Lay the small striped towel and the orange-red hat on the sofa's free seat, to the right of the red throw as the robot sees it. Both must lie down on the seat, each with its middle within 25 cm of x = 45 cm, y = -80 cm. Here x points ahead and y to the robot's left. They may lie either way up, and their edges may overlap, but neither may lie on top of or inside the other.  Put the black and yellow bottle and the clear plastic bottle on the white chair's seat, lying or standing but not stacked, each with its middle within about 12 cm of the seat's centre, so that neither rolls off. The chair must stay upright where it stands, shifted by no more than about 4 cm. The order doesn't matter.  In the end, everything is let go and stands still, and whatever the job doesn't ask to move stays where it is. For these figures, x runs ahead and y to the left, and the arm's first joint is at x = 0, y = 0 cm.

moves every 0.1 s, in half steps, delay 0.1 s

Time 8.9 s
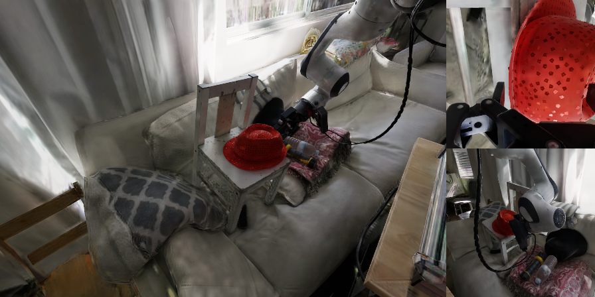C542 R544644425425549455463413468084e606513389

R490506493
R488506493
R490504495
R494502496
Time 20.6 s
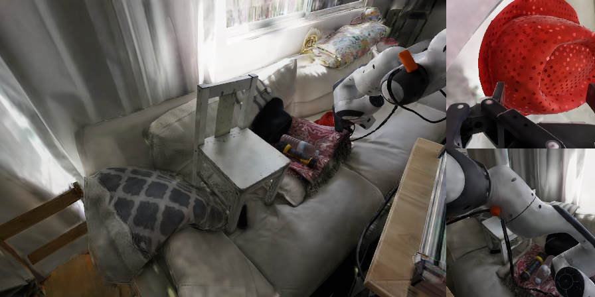C542 R655694509503581558501442581084e633570398

R496502502
hold
hold
R498472492494500502500
R497444482486500503500
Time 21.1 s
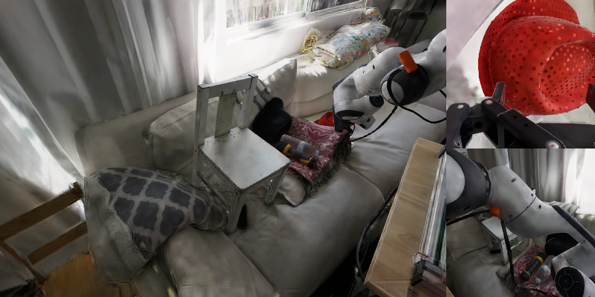C542 R655694509502581558501442581084e633568399

R492398462472500504500
R484358443460500504500
R467350424460488504500
R454360399462476504500
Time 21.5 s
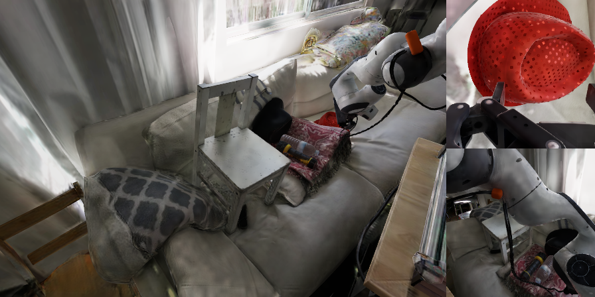C542 R654680513502586551497449586084e630554401

R456392372466460502500
R460414372474446500500
R459426380480434497500
R455430391486430499500
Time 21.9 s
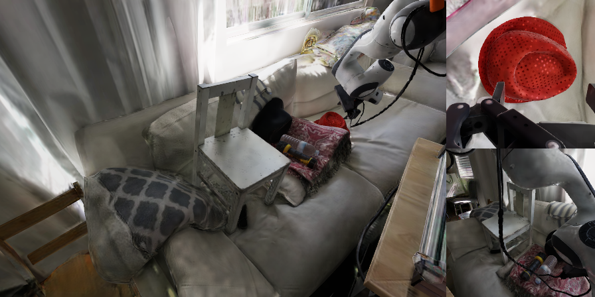C542 R648667503493591541476458588084e627532402

R446430397490428501500e521366477
R442430401490426501500e521374475
R438430406492424502500
R440432407492424502500
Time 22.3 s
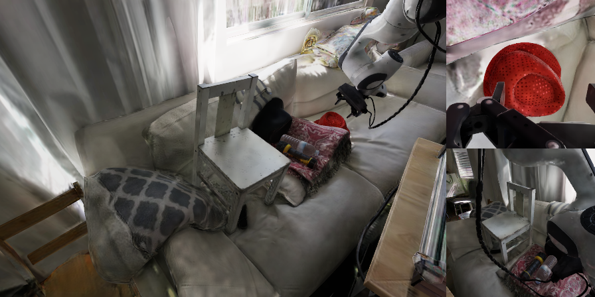C542 R641661496483592535449462577084e628520401

R440438409494426502495
R440444409494426500495
R441454411494426500495
R441460411494426500500
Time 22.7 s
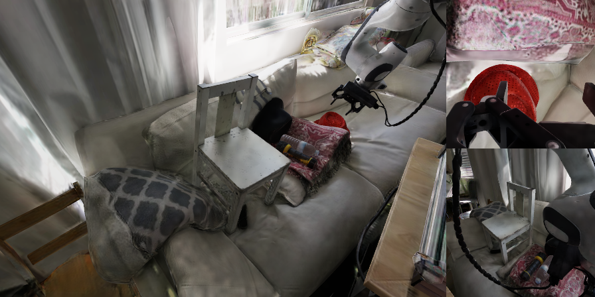C542 R632654488472593524421464549079e629510398

R439470416494428500500
R437478418494428500500
R437486422494428500500
R437494426496428498500
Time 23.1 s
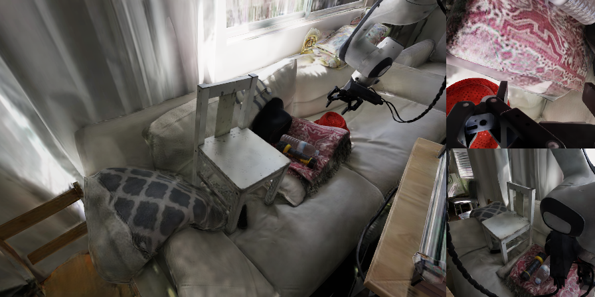C542 R624652482467594513409465522078e629507397

R438502430496428498500
R436508434496426500500
R434516440496426500500
R435526450496428500500
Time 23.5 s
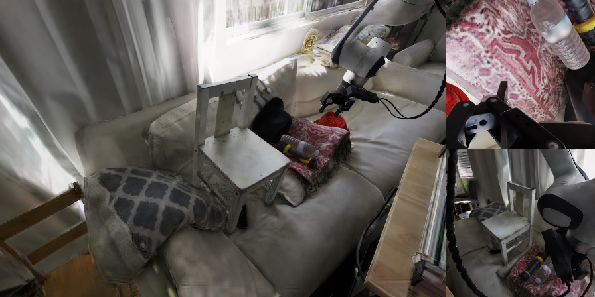C542 R614654474466594499407466488078e626507396

R437538456496428498500
R437546458496428498500
R437550460496426498500e473550510
R438550462496426498500e472552508
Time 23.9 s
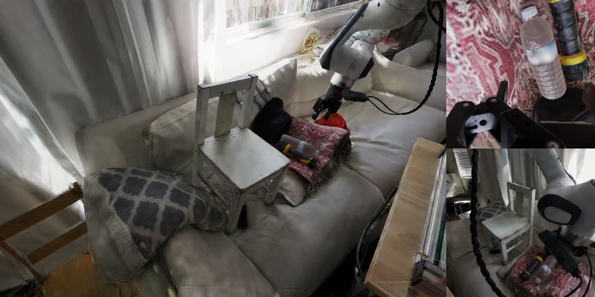C542 R602659468471594485419467451078e622511396

R444546465496434498500
R450540469496440498500
R468526476496460498500
R485516481496476500500
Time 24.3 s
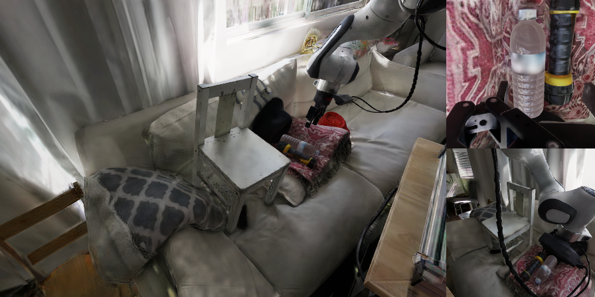C542 R593665465478595478436468429078e619517397

R499506486494488500500
R507500486494492500500
R507498486494494500500
R509496485494496500500
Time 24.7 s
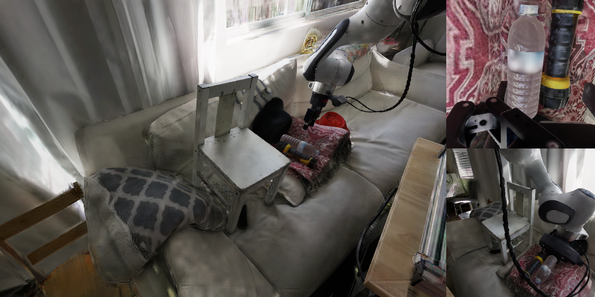C542 R592666465478595477439469427078e618519397

R509498483494496500500
R509498483494496500500
R509498483494496500500
R509498483494496500500
R509498483494498500500
R507498488
R506498492
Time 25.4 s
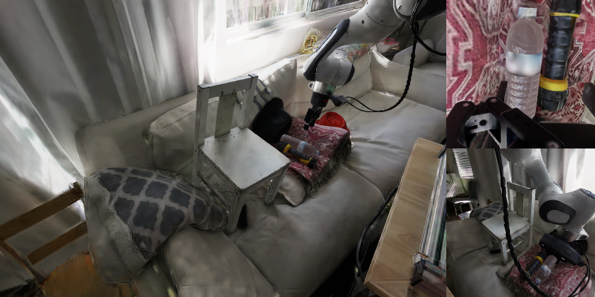C542 R593666464478594475440467427078e618520397

R504498492
R502498492
R502498494
R502498494
R502498494
R502498494
R502498494
R502498494
R502498496
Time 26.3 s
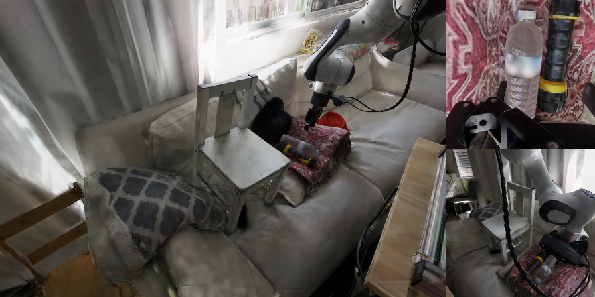C542 R593666464479594474440467427078e618519397

R500498496
R498498496
R498498496
R498498496
R498498496
R498498496
R498498496
R498498496
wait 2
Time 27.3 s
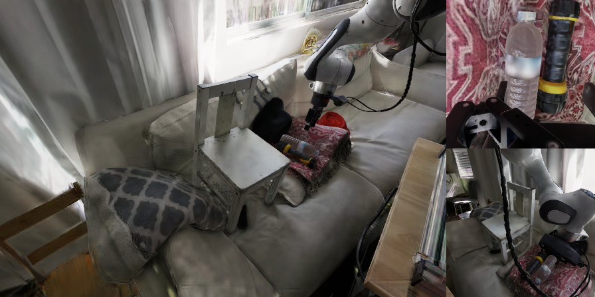C542 R593666463479594474440467427078e617519397

hold
hold
hold
hold
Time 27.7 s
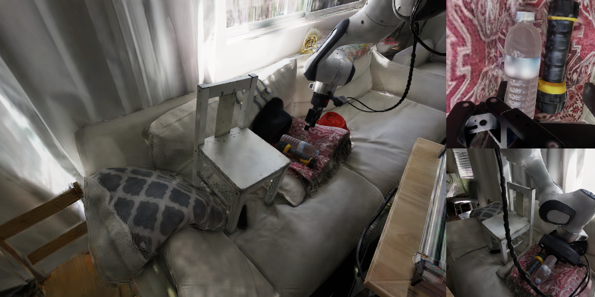C542 R593666463478594474440466427078e617520397

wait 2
R496526502500502500500
R492556502502504500500
R490576503502506498500
R486596507502508498500
R481608513504508500500
R477604515504508500500
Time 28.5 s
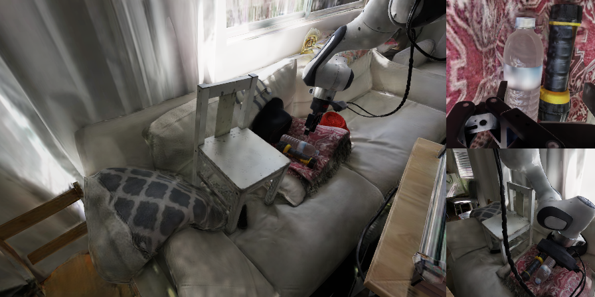C542 R593674460479594473439466429078e616525398

R477598517506508500500
R477588515506506500500
R475582516504506500500
R475578514504506502500
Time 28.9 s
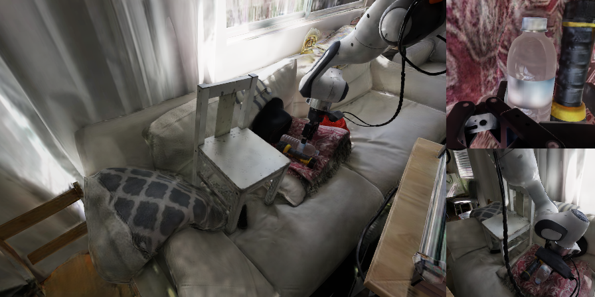C542 R592684459479594473438466429078e616533399

R473578512504506502500
R479562513506506502500
R483546517506508500500
R485532519504508502500
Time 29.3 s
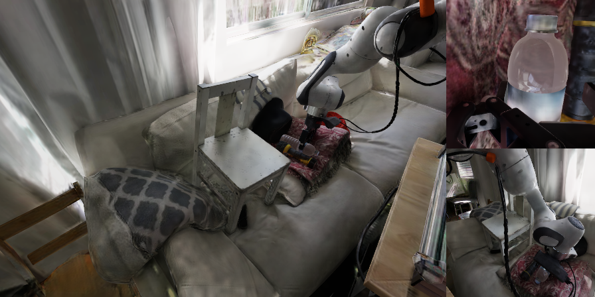C542 R590692458479594474439467428078e615540399

R485522519504508502500
R485520519504506502460
R487518517504506502460
R487520515502506500460
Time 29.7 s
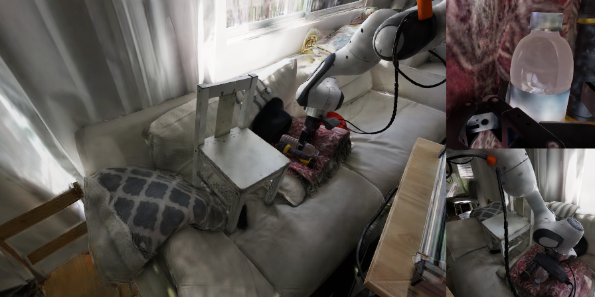C542 R590692458479594474438467429066e615541399

R489520513502506500460
R489520513502506500460
R489520513502506500460
R489520513502506500460
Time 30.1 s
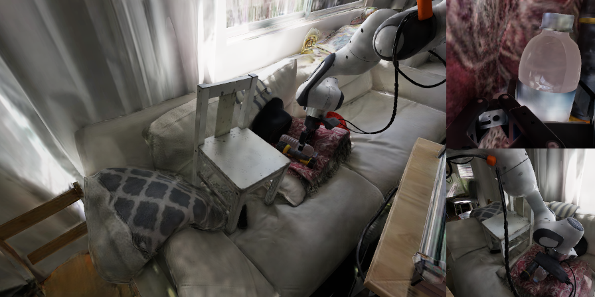C542 R590692459479594474438467429061e615541399

R489520513502506500490
R489520513
R491520511
R494520508
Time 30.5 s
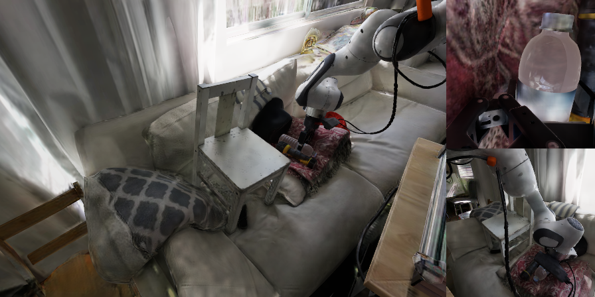C542 R589693459479594475437467430061e615542399

R496476506
R500432504
R502390502e512388499
R506352496e514352493
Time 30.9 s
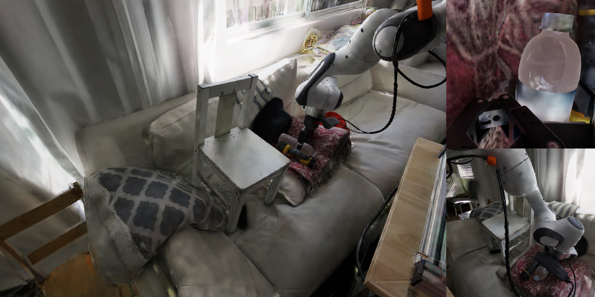C542 R589690461478595476437467430061e615538399

R509326487
R511356479
R514354469
R514394467
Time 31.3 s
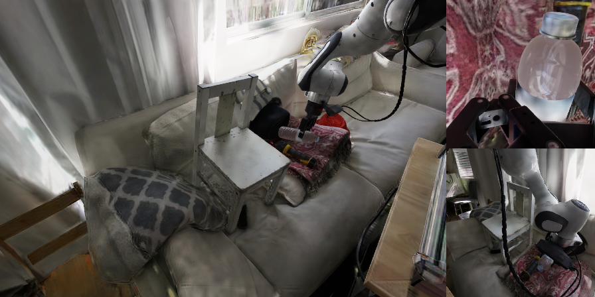C542 R588674463478595478436469430061e616526398

R512424467
R510450469
R508466471496496498490
R509474475496496498490
